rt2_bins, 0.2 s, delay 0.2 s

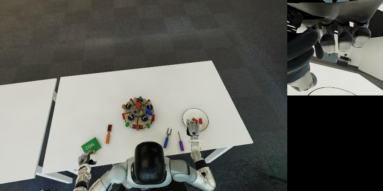R 295 -273 128, 65 -11 -75, -76 -4 -65, 32, tips -13 -74 136, -14 -119 135, 2 -82 86, 16 -84 82, 28 -86 76. L 116 336 68, 23 -42 -88, 87 49 0, 54, tips 12 64 139, 10 132 135, 17 82 84, 30 83 78, 44 87 71. Camera -136 10 1121, 56 0 -83, -2 -100 -2

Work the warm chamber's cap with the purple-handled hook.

0 120 133 127 105 127 146 144 128 128 128 128 128 128 128 128 128 128 128 128 128 128 128 128 128 128 128 128 128 67 128 128 128 128 128 128 128 128 128 128 128 128 128 128 128
